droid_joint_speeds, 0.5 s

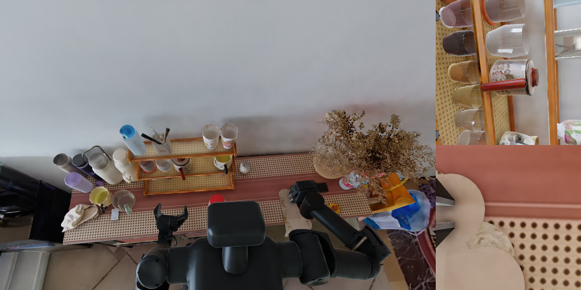R joints 15 -63 18 -121 -147 -31 -74, 292 -372 244, 0 0 -100, -100 -8 0, 20. L joints 71 9 7 -148 7 2 -2, 250 237 409, 95 -12 -29, -13 -99 -2, 107. Camera 6 55 1490, 44 -3 -90, -4 -100 1

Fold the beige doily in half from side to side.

[-0.19, -0.02, 0.16, 0.07, -0.05, -0.01, 0.00, 0.81, 0.00, 0.00, 0.00, 0.00, 0.00, 0.00, 0.00, 0.00]
